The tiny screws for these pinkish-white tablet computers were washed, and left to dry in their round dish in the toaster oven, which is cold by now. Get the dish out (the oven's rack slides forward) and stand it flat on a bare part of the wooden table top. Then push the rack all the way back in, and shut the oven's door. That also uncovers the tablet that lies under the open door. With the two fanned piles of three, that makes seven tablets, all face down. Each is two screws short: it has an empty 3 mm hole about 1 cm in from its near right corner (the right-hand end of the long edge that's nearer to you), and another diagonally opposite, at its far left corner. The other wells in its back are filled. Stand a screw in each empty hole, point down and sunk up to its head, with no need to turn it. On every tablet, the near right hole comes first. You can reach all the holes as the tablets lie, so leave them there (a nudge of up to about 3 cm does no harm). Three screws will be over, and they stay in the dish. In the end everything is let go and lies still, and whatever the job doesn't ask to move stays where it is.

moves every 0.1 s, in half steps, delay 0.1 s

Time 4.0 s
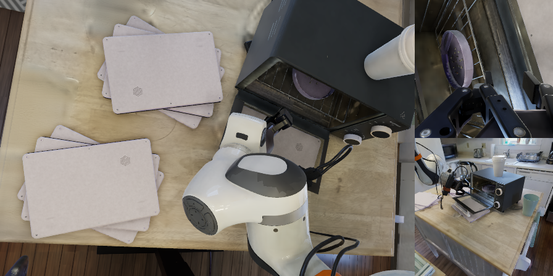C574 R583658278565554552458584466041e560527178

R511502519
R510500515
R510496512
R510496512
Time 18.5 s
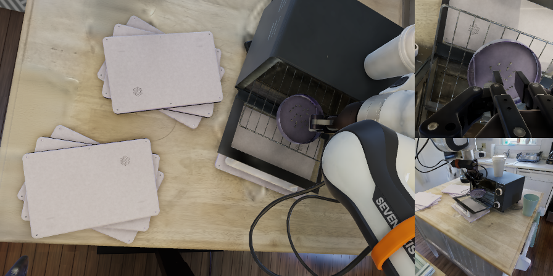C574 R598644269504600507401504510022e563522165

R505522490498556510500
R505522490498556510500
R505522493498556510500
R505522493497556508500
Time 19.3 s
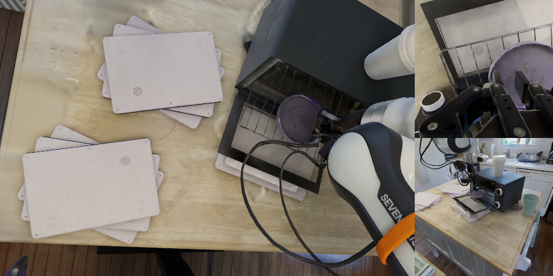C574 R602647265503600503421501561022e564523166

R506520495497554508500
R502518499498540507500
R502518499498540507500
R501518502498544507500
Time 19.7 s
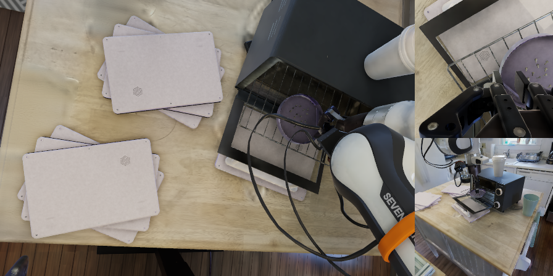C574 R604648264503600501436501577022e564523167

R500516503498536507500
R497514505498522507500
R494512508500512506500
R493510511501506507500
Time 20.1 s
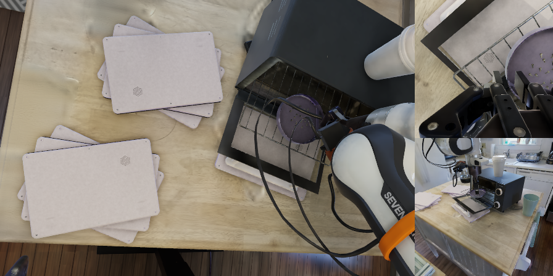C574 R605650262503600500450502587022e565523167

R493508511501504507500
R493508511501504507500
R495508510
R498506507
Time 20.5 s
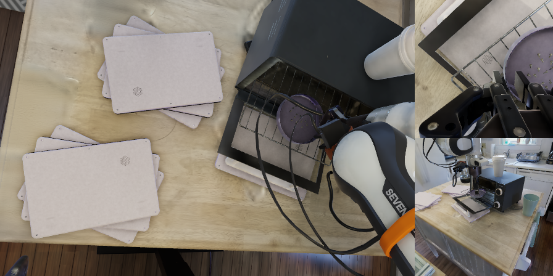C574 R605650263501600500452500588022e565523168

R498504504
hold
hold
hold
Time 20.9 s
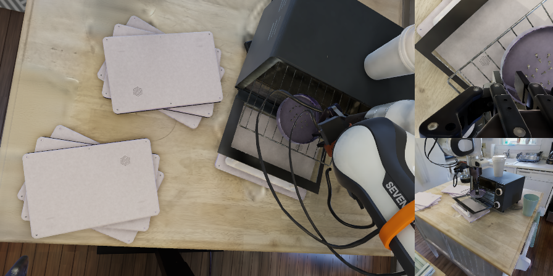C574 R604651264500600500453500588022e565524169

hold
hold
hold
hold
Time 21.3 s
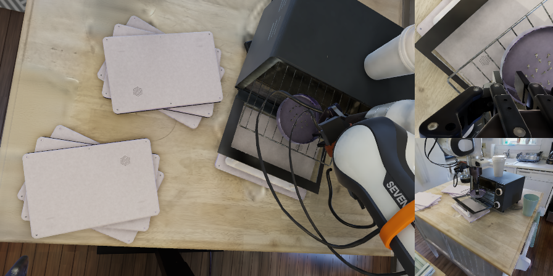C574 R604651264500600500452500588022e565524169

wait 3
R499508496
R496518495
R496518495
R496526495
R499528498
R500530500
R501532502
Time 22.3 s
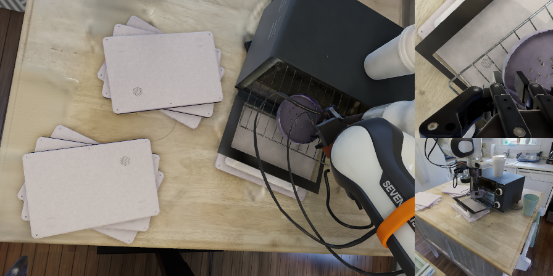C574 R604653263499600499452501588022e565524170

R501526504
R502526506
R502526506
R502522506
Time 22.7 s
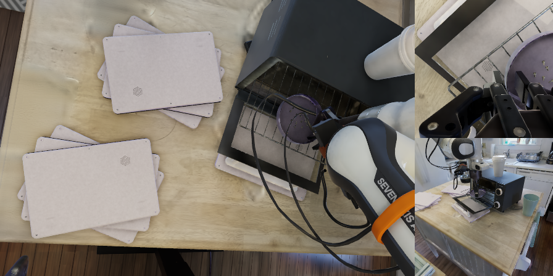C574 R604655263499600498452501588022e566525171

R501518504
R501514504
R501512504
R501512504
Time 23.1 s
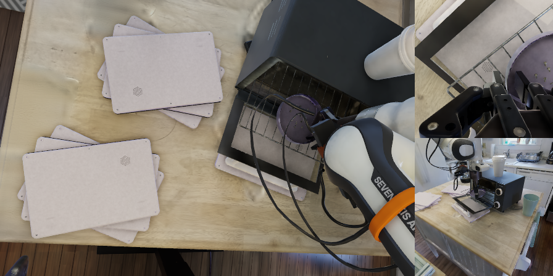C574 R604656263499600498452501588022e566525172

R501512504
R500510503
R501508502
R501504502
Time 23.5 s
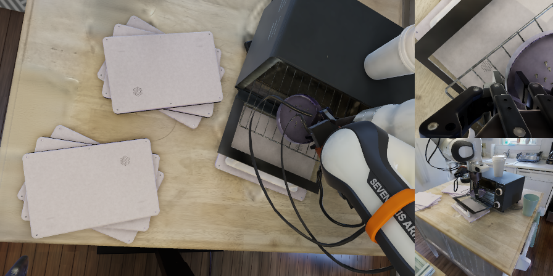C574 R604657263499600500453500588022e566525172

hold
hold
hold
R500498500500500500477
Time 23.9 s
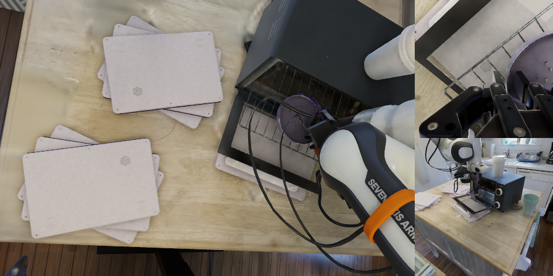C574 R604658263500600500452500588022e566526172

R500498500500500500477
R500498500500500500481
R500498500500500500490
hold
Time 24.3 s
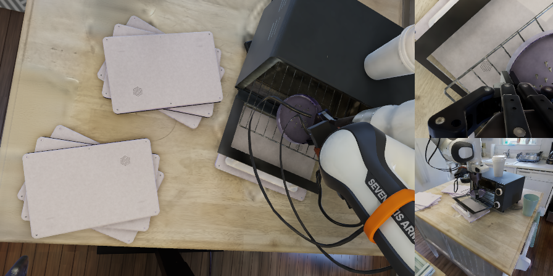C574 R604658263500600500453500588003e566526172

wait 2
R500494500
R495482494499498498497
R487468488499496498497
R459466480499484498497
R431466469497472500497
R426472463497470500497
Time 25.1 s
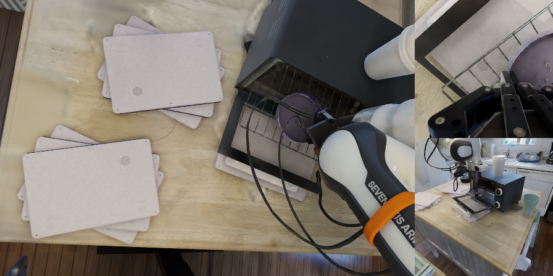C574 R603656264500600501451499587003e566525171

R415480462497464500497
R411486463497460500497
R426490469496466498497
R423494471497464497497
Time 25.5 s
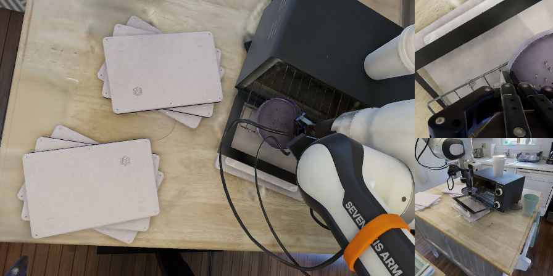C574 R591654261499600501436499577003e562523167

R420494474500460497497
R432494476500464497497
R426494479502462496497
R424496479502460496497
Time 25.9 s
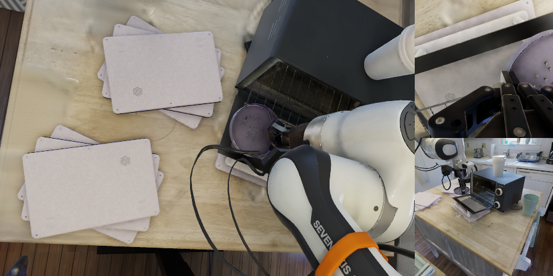C574 R579655259498600499423499564003e559521164

R433496481502464496497
R428496480502462496497
R423496481502460496497
R436494484502464496497
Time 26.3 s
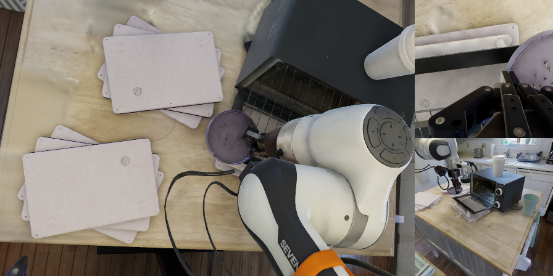C574 R566656257498600499412499547003e556520162

R429496485502462496497
R425496483503460497497
R436496484503464497497
R430496483503462497497
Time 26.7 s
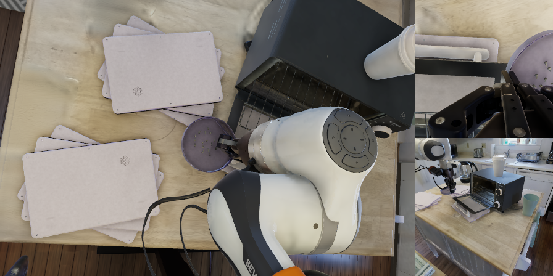C574 R554656255498600499404499529003e554520161

R425496483503460497497
R433494486503466497497
R427496486503464497497
R422496485503460497497
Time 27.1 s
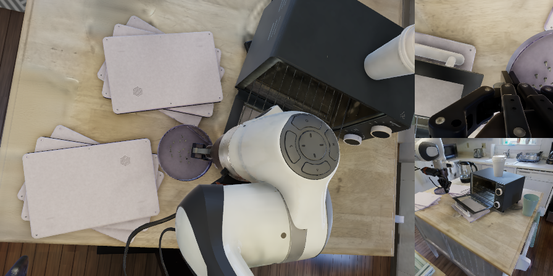C574 R544657254499600499401499513003e552520160

R434496488503464497497
R429496487503462497497
R424498488503460497497
R435498492503464497497
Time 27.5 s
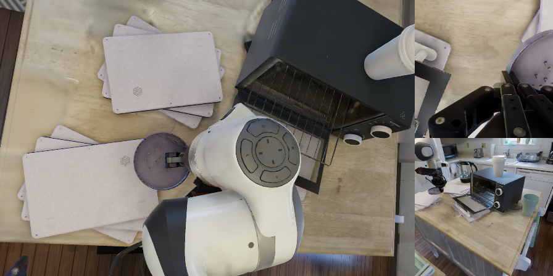C574 R532657252499600499400499494003e549520160

R433502508503460497497
R429504524503456497497
R447504530503464497497
R445506550502464496497
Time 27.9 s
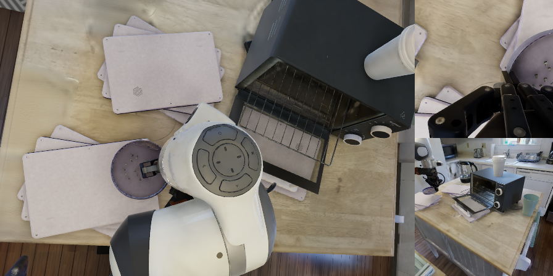C574 R521657251499600499403498475003e547520160

R445508565502460496497
R453508562500464497497
R445510568499462496497
R442512571497458497497
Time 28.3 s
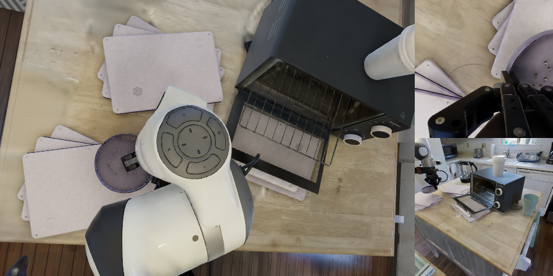C574 R512658257498600501410499456003e546522167

R450508561496464495497
R445508565496462495497
R444508569498458494497
R451506560498464494497
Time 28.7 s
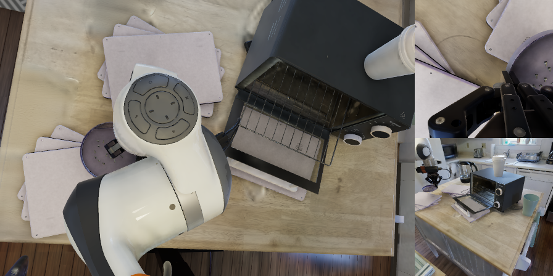C574 R504659265498600501420499440003e545526175

R447506564498462494497
R444508569498458494497
R453506562498464494497
R447506567498462494497
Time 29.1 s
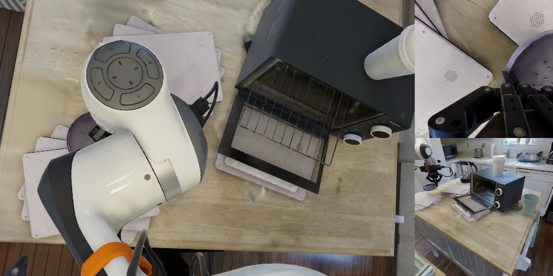C574 R497659272498600501432500427003e543530181

R443508572498458494497
R451506563498464494497
R446506570499462496497
R443508575499460496497
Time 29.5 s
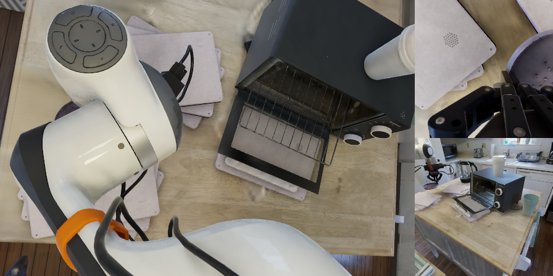C574 R487660280498600501449500414003e541536190

R454506566499466496497
R448506571499464496497
R443508575498460494497
R452506567499466496497
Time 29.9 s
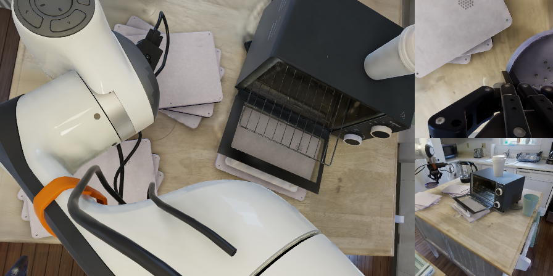C574 R479661288498600501466500406003e538543196

R446506572499464496497
R444508577499460496497
R454506569500466494497
R454526569500468494497
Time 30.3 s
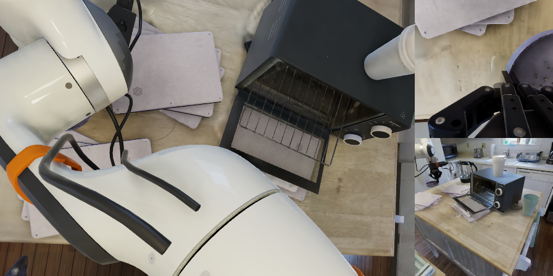C574 R472662294498600500483500401003e535550202

R458544565500472494497
R466548558499476496497
R481554548500484497497
R494550536502492496497
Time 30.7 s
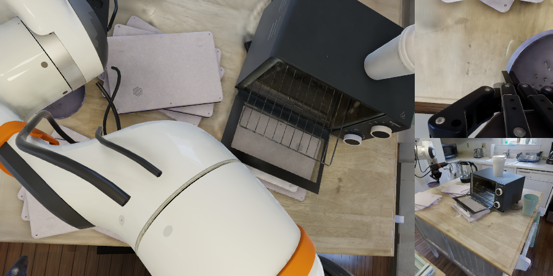C574 R465666301498600500499500400003e530561207

R503544529
R505534525
R505524525
R504520523
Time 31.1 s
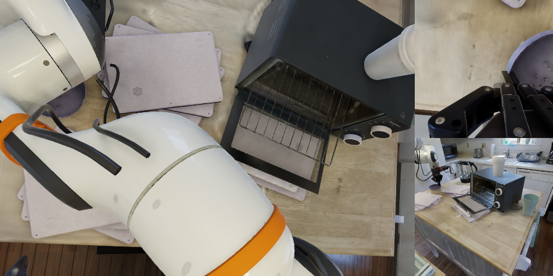C574 R463674302499600498503498400003e528568210

R505518525
R505518525
R504516526506500498497
R504514526506500498497
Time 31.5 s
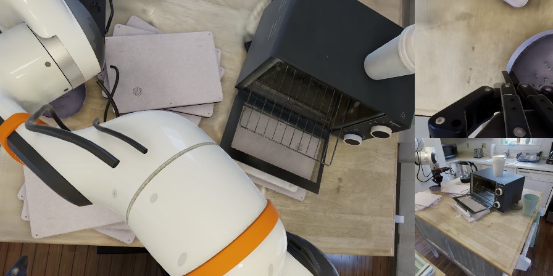C574 R463677302499600497503497400003e528570210

R505512525506500498497
R505508525506500498497
R505504525507502496497
R505502525507502496497
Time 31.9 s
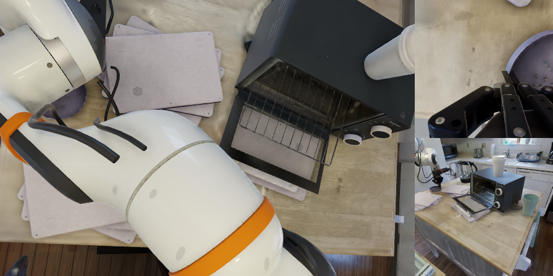C574 R463679302498600497503497400003e528571211

R505500525506502495497
R507500523506502495497
R506500519505502496497
R503502513
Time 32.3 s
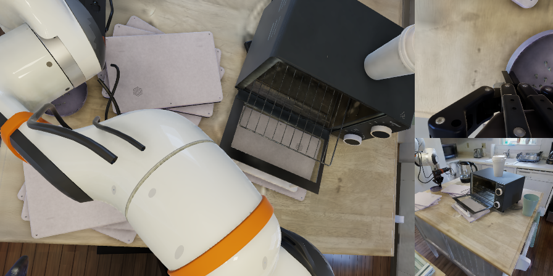C574 R463679304499600499504499400003e528572211

R502502506
hold
hold
R502498496
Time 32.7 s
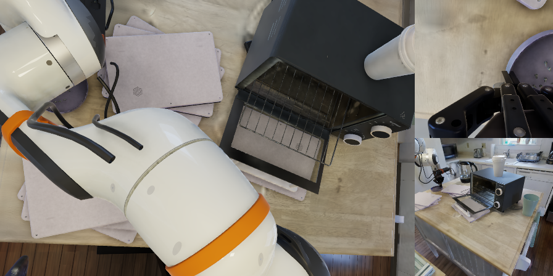C574 R464679306500600501503501400003e527573211

R502496496
R503496495
R503498495
R502498496
R502498496
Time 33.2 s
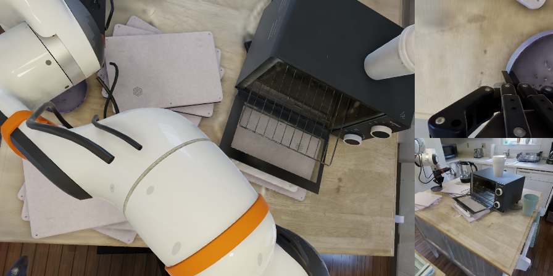C574 R464679306500600500502500400003e527573211

R500496497
hold
R502500499
R502506499
R502508499
R502510499
R502512499
R502514499
R499512498
R499512498
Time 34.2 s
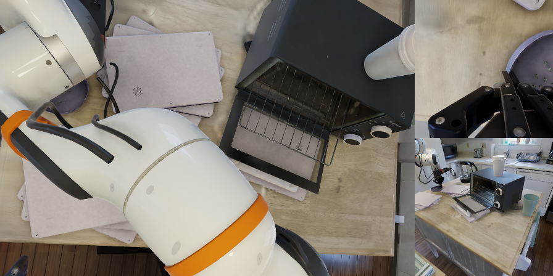C574 R464680305500600500502500400003e527573211

R500510500
R500508500
R500508500
R500508500
R500508500
R500508500
R498508501
R498508501
R498508501
R498506501
R498506501
R498506501
R498504501
R498504501
R498504501
R498504501
R498504501
R498504501
R498504501
R498504501
R498502501500500500520
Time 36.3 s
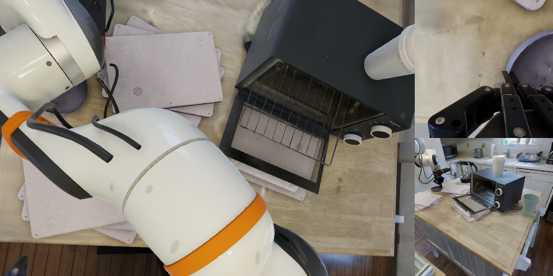C574 R464681305501600500502500400003e527574212

R498498501500500500519
R498496501500500500518
R498488501500500500509
R499478498
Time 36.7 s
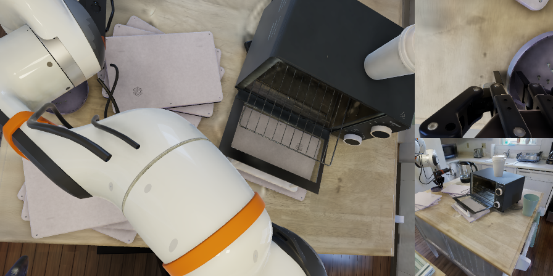C574 R464681306501600500502500400022e527574212

R499468498
R499450498
R499434498
R500410497
R500390494
R505358488
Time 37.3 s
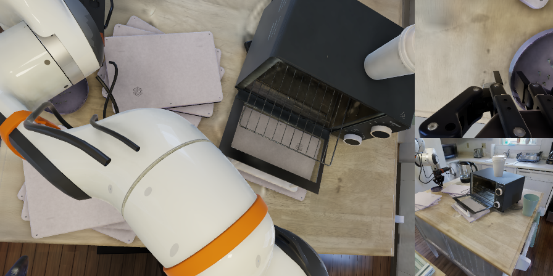C574 R463679307500600502503502400023e527573211

R507334484
R532352467499506496519
R556378452502510496519
R571412439503512495515
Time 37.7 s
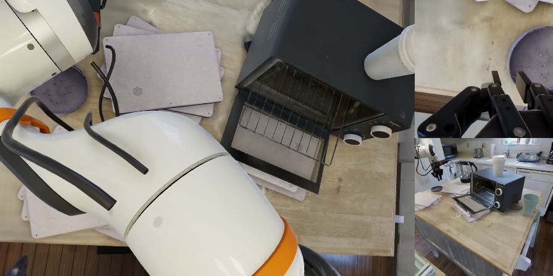C574 R464661308502600505502505400031e528564208

R589444426506514492507
R600462423511514491500
R607470419514516488500
R586472431511512488500
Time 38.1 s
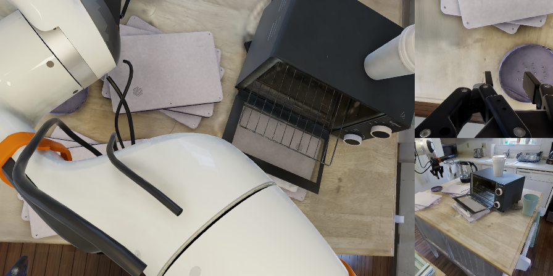C574 R474655304505599509496509400042e533552202

R588470430512512490500
R589468432515512490500
R599468428518514487500
R607468425519514489500
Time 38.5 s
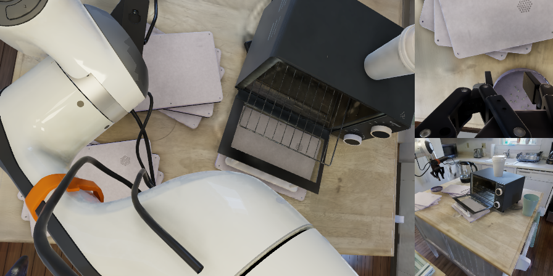C574 R483655299510599514492515401042e536544197

R610466422521516487500
R610466422519516489500
R583468434515512493500
R580468437515512493500
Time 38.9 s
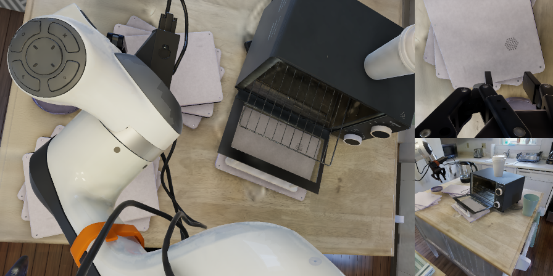C574 R498655291517596523486525404042e540535187

R583470437518512493500
R594472435521514490500
R600472430522516492500
R603470427522516492500
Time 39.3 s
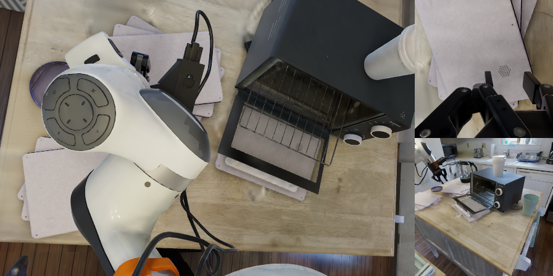C574 R507655287521593529483532407042e542530181

R602470426523516493500
R574468442517512496500
R573470440517512496500
R577470442519512494500
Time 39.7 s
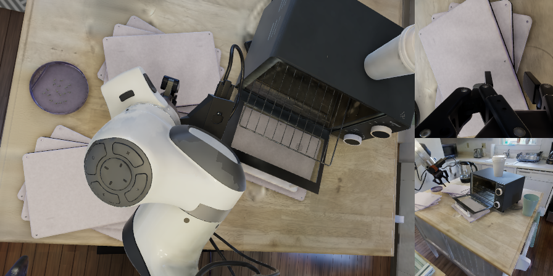C574 R521655279527589537479543412042e545525173

R588470440523514493500
R571472450517510496500
R572472449517512496500
R578470449520512496500
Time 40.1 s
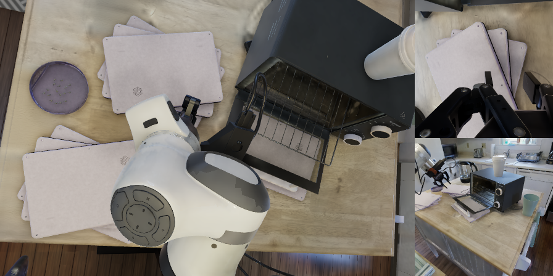C574 R531655273531585542476550417042e547522167

R591470446525514495500
R600472441525514495500
R601470440527514495500
R601468440527514495500
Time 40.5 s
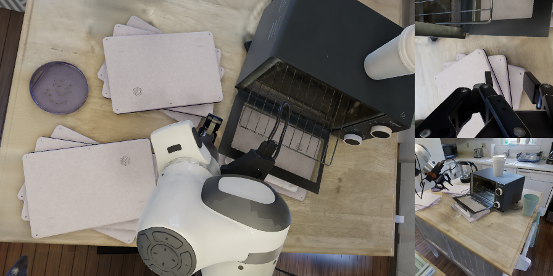C574 R543655267536580549474559423042e549521163

R572468454521512497500
R573466456521512497500
R577466458523512496500
R592466453527512495500
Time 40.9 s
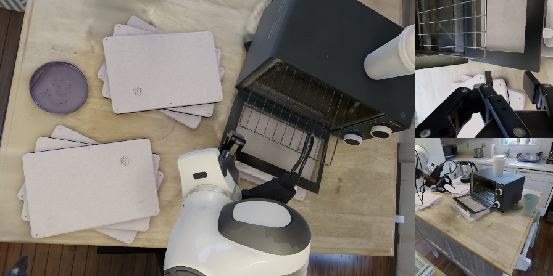C574 R553655261539575554471565430042e551519157

R603466448530514492500
R608464447532514491500
R606462449532514491500
R577462463526512493500
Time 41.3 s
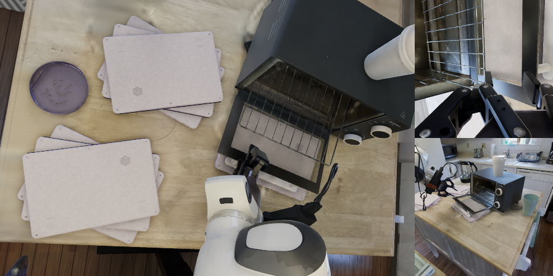C574 R564655255541570559470571437042e553518153

R576464466526512493500
R580466468530510492500
R589468466530510492500
R576470469526510493500
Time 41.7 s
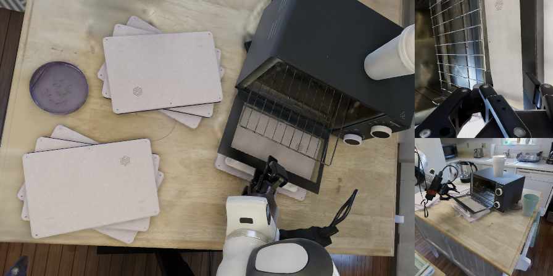C574 R576655249545562564468578446042e555518150

R557480490520508493500
R540486510519506494500
R532492522516504494500
R531500524512504495500
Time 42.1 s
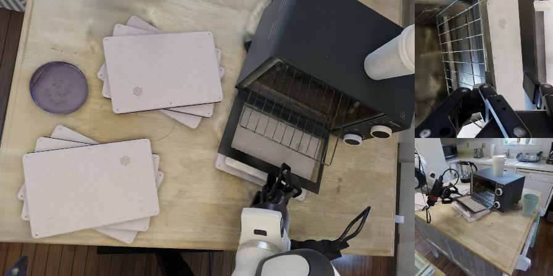C574 R583656246548558566468582452042e556518150

R531502526510504497500
R528498529510504497500
R526496530510504497500
R526494530509504495500
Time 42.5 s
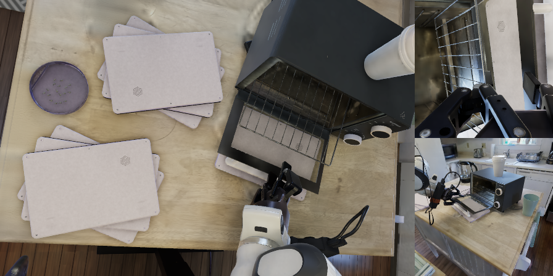C574 R585659248548557567467582453042e556518155

R525494529509502495500
R525492529509502495500
R521488524510502497500
R518484521510502497500
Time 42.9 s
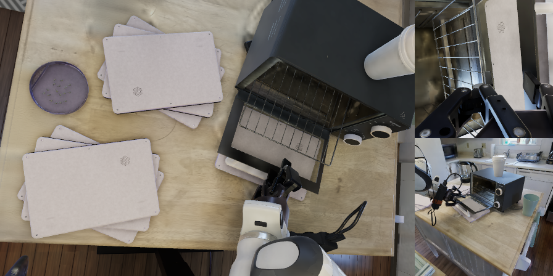C574 R586661249548557567468582453042e556519158

R517480520510502497500
R516476518510502497500
R516474518510502497500
R516474518509502495500
